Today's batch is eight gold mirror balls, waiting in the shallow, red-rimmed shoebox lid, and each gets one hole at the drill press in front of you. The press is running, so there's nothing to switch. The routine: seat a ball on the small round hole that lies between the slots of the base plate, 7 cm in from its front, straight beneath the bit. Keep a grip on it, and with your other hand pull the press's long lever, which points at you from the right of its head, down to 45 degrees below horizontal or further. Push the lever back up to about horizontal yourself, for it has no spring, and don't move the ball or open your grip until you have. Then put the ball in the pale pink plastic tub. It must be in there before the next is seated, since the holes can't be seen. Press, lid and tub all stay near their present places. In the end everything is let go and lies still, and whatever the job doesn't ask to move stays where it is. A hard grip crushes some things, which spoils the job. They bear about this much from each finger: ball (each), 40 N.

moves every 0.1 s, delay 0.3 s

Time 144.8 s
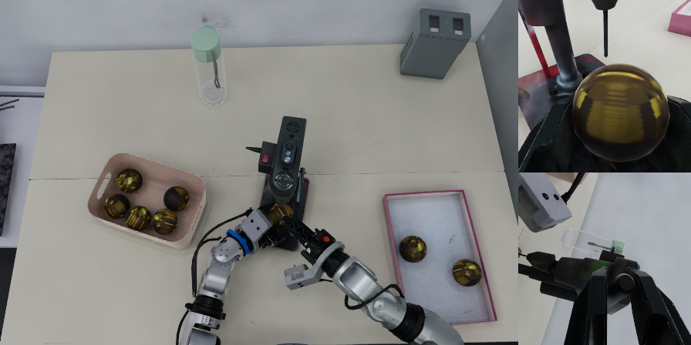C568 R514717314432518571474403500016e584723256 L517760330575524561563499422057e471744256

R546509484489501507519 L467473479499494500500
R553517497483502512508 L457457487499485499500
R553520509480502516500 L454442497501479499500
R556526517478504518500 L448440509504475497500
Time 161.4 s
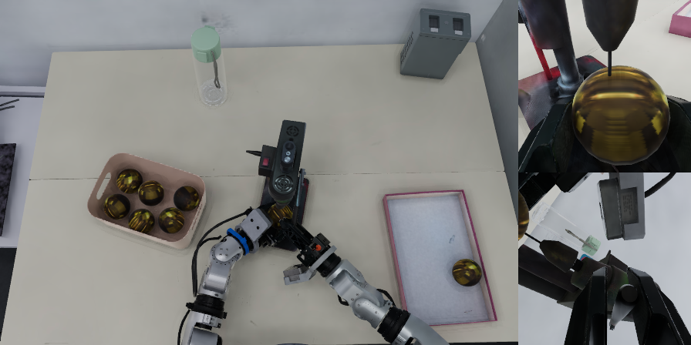C568 R514735320430492571458424450016e578731254 L517760331576523561563499422057e472744257

R502511505506500496500
R501503498498500499500
R500497493492500501500
R499489487485500504500
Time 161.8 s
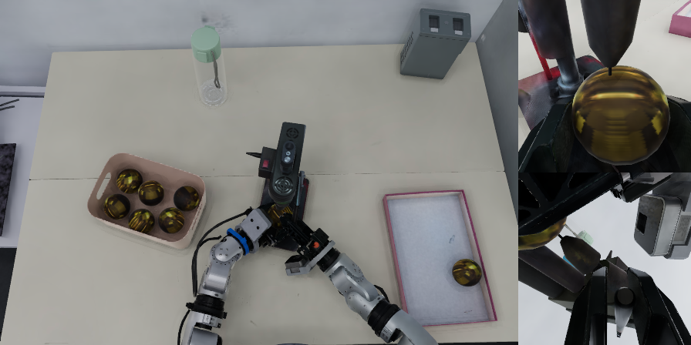C568 R514740324428486568454436439016e575733256 L517760331576523561563499422057e472744257

R497481483481499508500
R495474481479499510500
R495471481479499510500
R495468483479500510500
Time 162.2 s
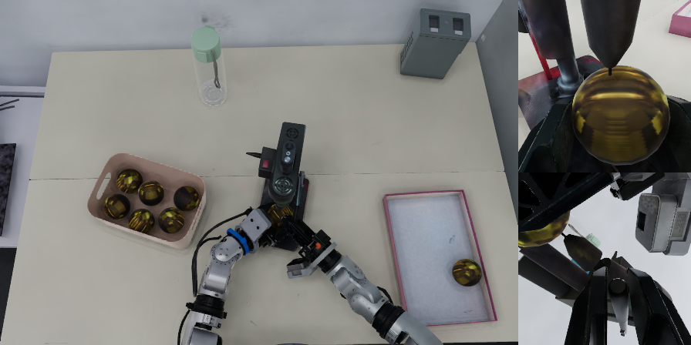C568 R515739321430495572453427450016e578731255 L517760331576523561563499422057e472744257

R496466485478500510500
R496466489479500510500
R497465491480500510500
R498469494482501509500
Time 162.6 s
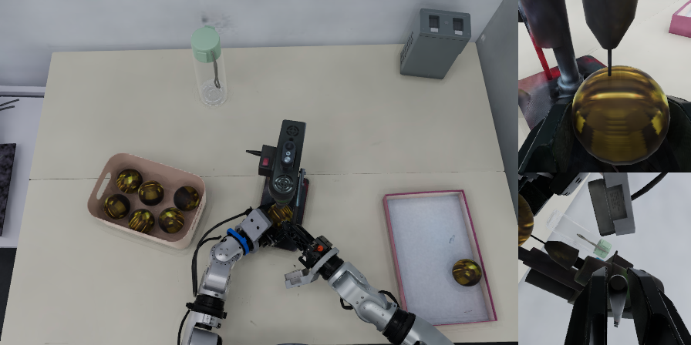C568 R514729316432508573462411475016e582727254 L517760331576523561563499422057e472744257

R499472495484501508500
R500480497489501505500
R500486498493500504500
R499492499497500502500
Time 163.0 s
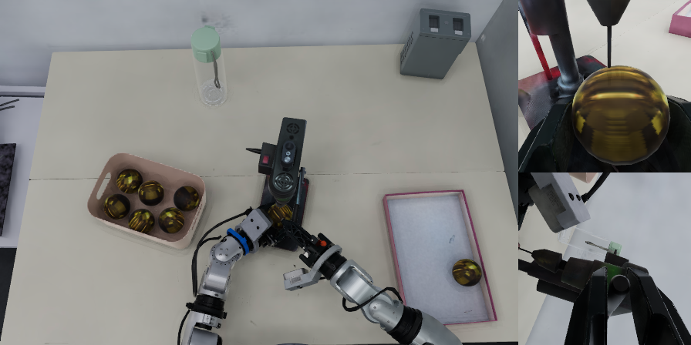C568 R514720314432517572470405494016e583725256 L517760331576523561563499422057e472744257

R499494499
R499495499
R499495499
R499495499
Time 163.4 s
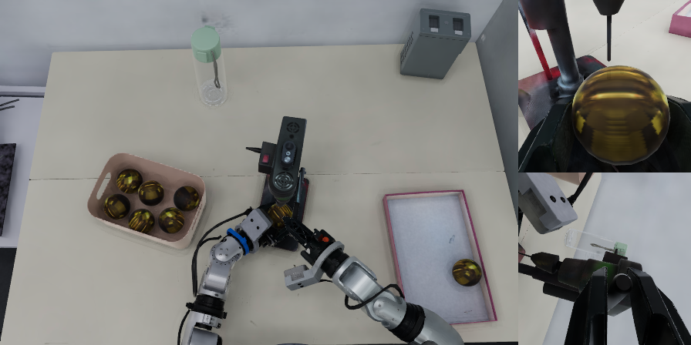C568 R514718314433520571472404501016e582724257 L517760331576523561563500422057e472744257

R499495499
R499496499
R499497499
R499498499
hold
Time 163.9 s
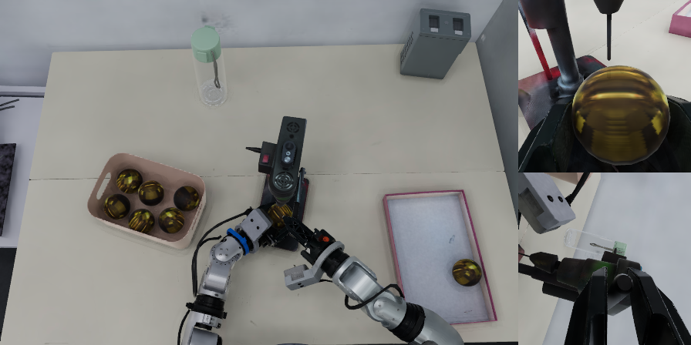C568 R514717314432520571473404501016e582724258 L517760331576523561563500422057e472744257

hold
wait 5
R509499491500499500540 L494496494
R518496482500500500540 L487491489
R536502482494504504539 L475481482498496501500
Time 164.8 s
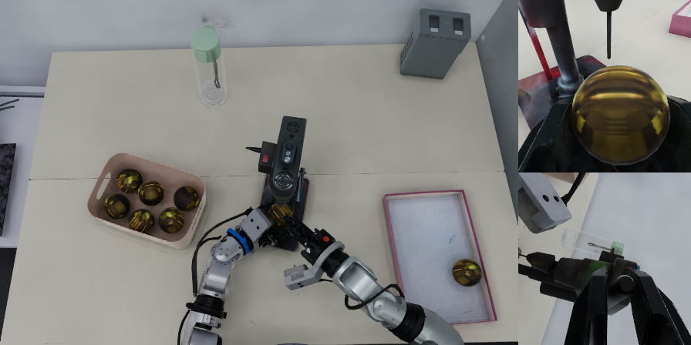C568 R514717314432519571473404500016e584723256 L517760331576523561563500422057e471744256

R546503484490506508520 L467472479498492500500
R553509496485509513507 L460458486498483498500
R551510506483511517500 L458444496500477497500
R553514514481514519500 L453441507503473495500
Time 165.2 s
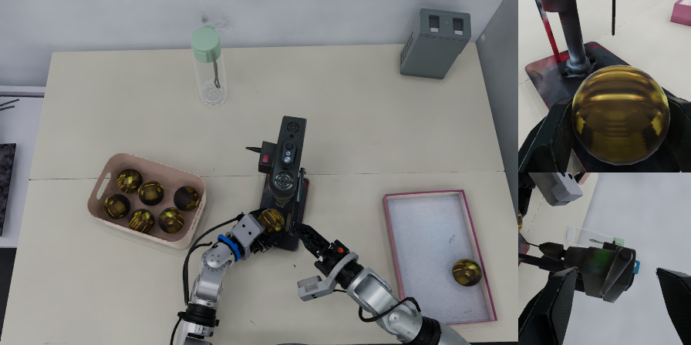C568 R524717308434520572477403506068e589721247 L507760325570532563567499426057e468745252

R556517516481515519500 L448448511504472494500
R557519515481515519500 L448454515506472493500
R558520515481515520500 L449459515506472493500
R556521513481516520500 L452468514504472494500
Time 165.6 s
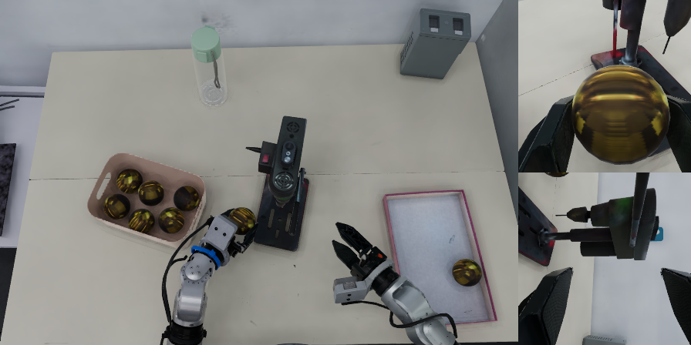C568 R544722310441521578505405529068e593719233 L487743327543532584590496456057e466745250

R555522511481517520500 L453475514502471495500
R552522507482519519500 L454484513500470496500
R549522505483521519500 L455489512498470496500
R546521501484523518500e496508487 L458496512496471496500
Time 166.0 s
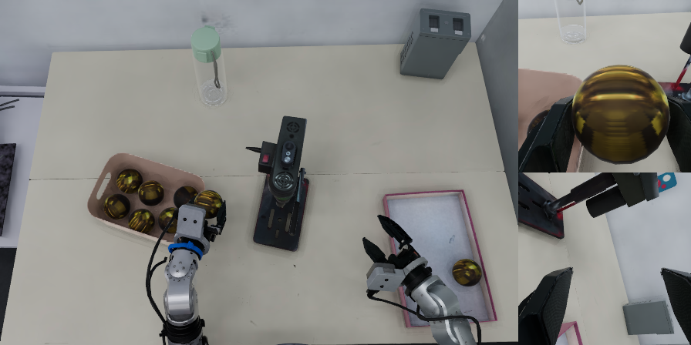C568 R560727313450522583531415542068e593720228 L473735332517530594598491485057e469744255

R543520499485524517500 L460498512496471496500
R540519496487525516500 L463503511495472494500
R535517494488526515500 L465505511494473493500
R532517492490527514500 L474517509490477490500
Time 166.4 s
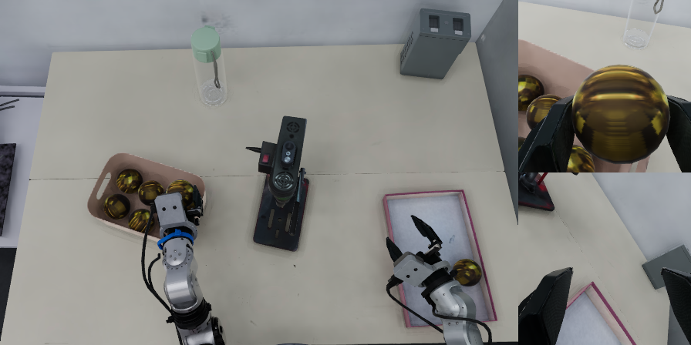C568 R576733314467526591560432542068e591722225 L458735337483537592597488523057e476740263

R529517490490527513500 L484529508487482487500
R528517488491527513500 L494536506487489487500
R526517487492527513500 L500537506488493489500
R525518486493527513500 L503527507492497493500
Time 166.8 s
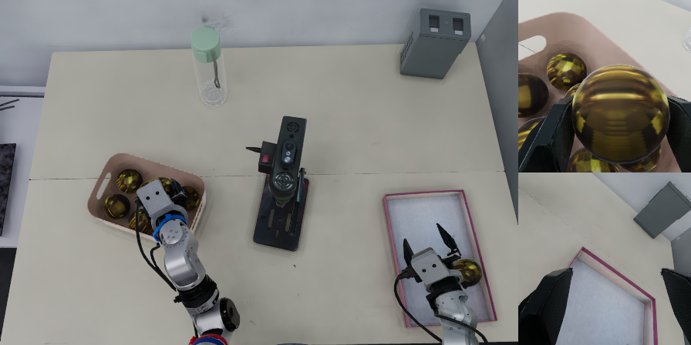C568 R586737312491530595582448524068e589725222 L447743339463554576583483553057e481734270

R524517486493527513500 L503516509496499495500
R524516486494527513500 L502504508
R523517486495527513500 L502492510504500500500
R523518485496526513500 L502486511506501502500
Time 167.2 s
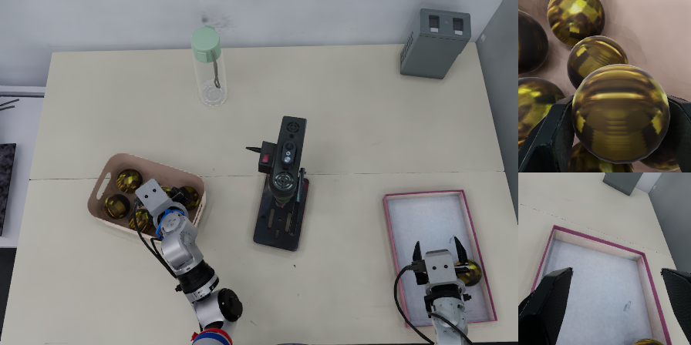C568 R595740309518535592593464496068e586730222 L447758338465570562577485561057e482731273

R522517485496526512500 L502485511506501502500
R522516485497526512500 L503485511505501502500
R521517485498526512500 L503485511505501502500
R521518485499526512500 L503488509504501501500
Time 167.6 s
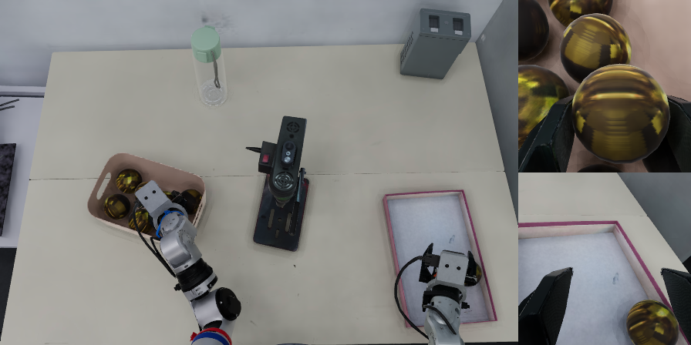C568 R604744305544540580590481460068e578738228 L447759338465571561577484562057e481731273

R521519486499526512500 L503493505503501500500
R518516488499522510500 L502496503
R515515489499519508500 L502497502
R509512492499512505500 L501498502
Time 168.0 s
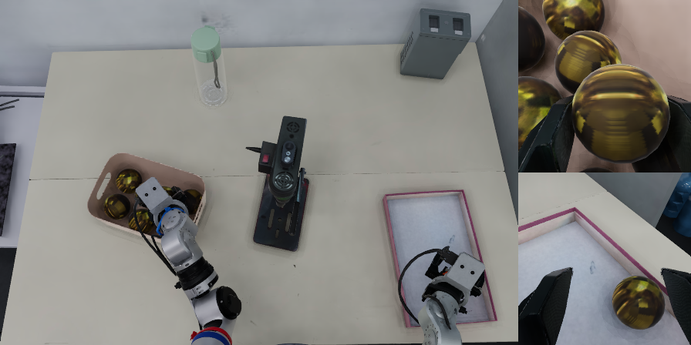C568 R611746302560545566576494435068e572742234 L447757339464569563577484562057e481730273

R504510495499506503500 L501498502
R500506498 L501499501
R497505501
R496504502
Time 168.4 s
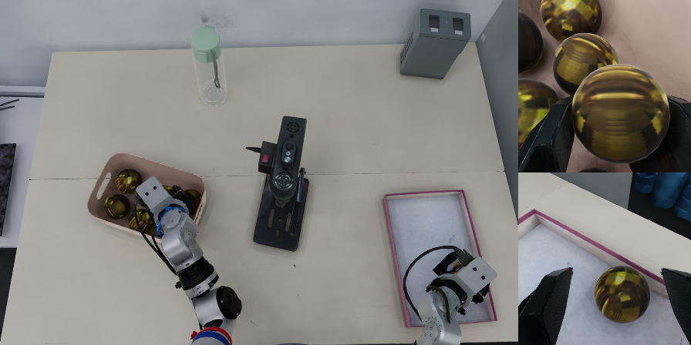C568 R615749298568549554562501421068e568744238 L447756340465568564577483561057e481730273

R496505502498498500500
R496505502498498500500
R496504502498498500500
R497503501
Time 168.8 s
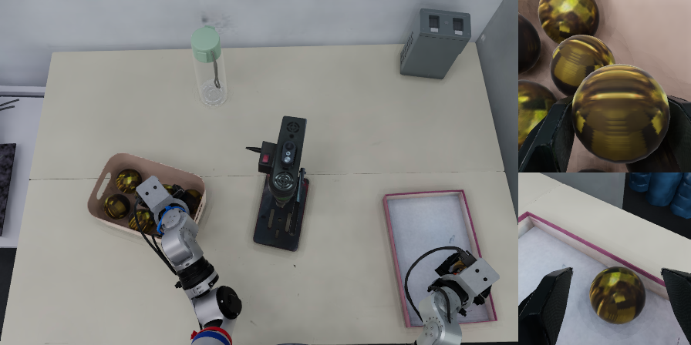C568 R616749298569549554561502420068e568744239 L448756340465568564577482561057e481730273

R498502500
R499502499
hold
hold
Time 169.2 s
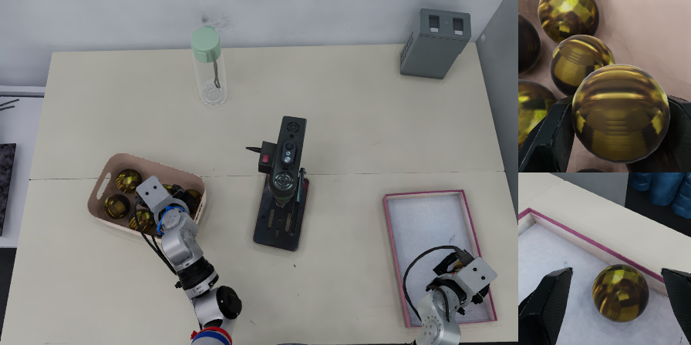C568 R615750299568549554562501421068e568744239 L448756340465568564577482561057e481730273

hold
hold
R501510497498500502500 L500500500500500500514
R502519494496500505500 L500500500500500500512
R505526498494500508500 L500500500500500500507
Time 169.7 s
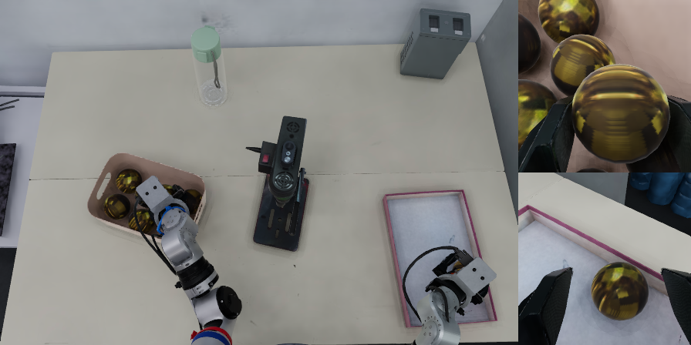C568 R615750298568550554562500421068e568744238 L448756340465568564577482561057e481730273

R509527504493500509500
R510524506494500507500 L500489500503501503500
R510520506496501504500 L500479500506501505500
R509515505498501502500 L500463500511503509500
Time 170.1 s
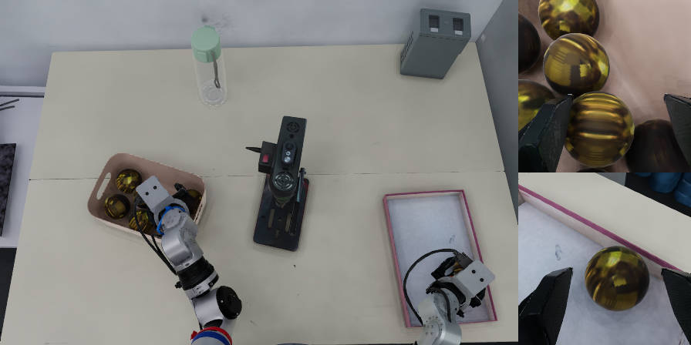C568 R616758298563559550562500422068e568744238 L448756340465568564577482561067e482731273

R508511506 L501454500514505512500
R506505504 L501456499515506514500
R504500503 L502462500514506513500
R503496502 L502473501510505509500
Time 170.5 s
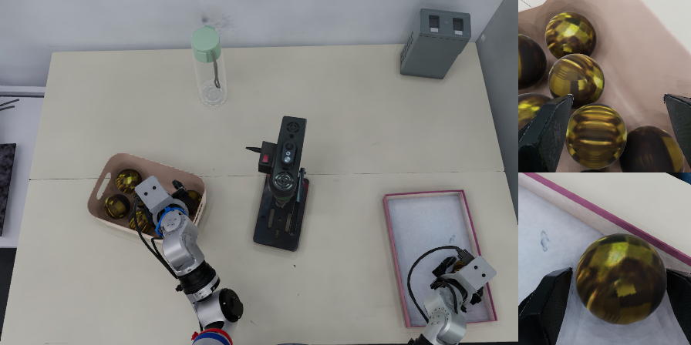C568 R618766299560564548562500422068e570743240 L447746340462557572580482557067e482732272

R503495501 L501480502507503506500
R503495501 L501490501503502503500
R502496501 L500496500
R502497501
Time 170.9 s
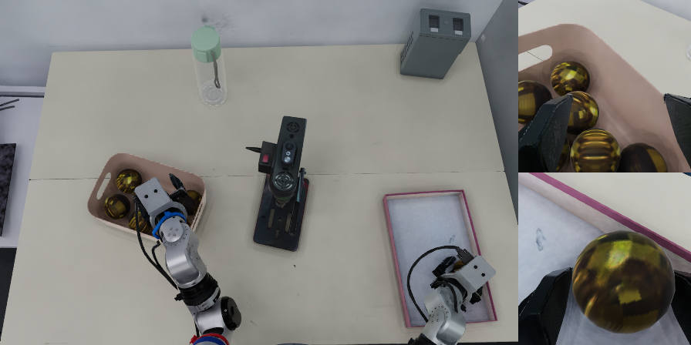C568 R618767299560564548562500422068e570743240 L447735340461542582586484549067e481735270

R501498501
hold
hold
hold
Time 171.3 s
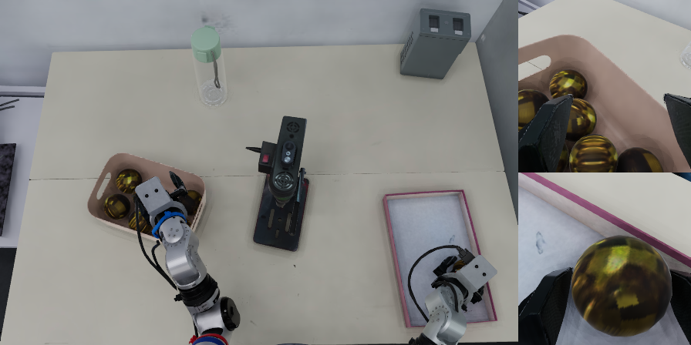C568 R619766300561564548562500422068e570742240 L447735340461541582586485548067e480735270

hold
R500500500500500501480 L500500500500499500514
R500500500500500501480 L500500500500500500514
R500500500500500501489 L500500500500500500508
R500500500500500500492
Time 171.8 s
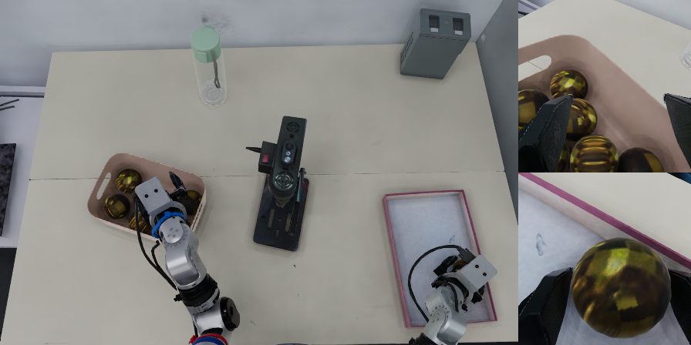C568 R619766300561563548562500422058e571742240 L447735340461541582586485549077e480735270

R500500500500500500492
R500500500500500500492
R498488500501496497490
R497477499502493493490
R489471500502485490490 L504500498501502501500
R480473502501479488490 L508500497501504501500
